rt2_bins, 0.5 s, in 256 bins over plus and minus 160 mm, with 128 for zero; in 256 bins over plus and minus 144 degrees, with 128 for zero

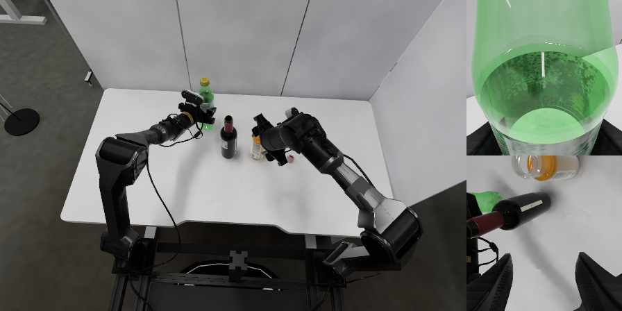R 287 -66 282, 37 28 -89, -71 -53 -46, 49. L 526 130 121, 80 -39 -46, -44 -90 0, 60. Camera -102 -1 940, 46 2 -89, 7 -100 2

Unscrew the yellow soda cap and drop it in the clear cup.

0 128 128 128 128 128 128 127 129 128 128 128 128 128 139
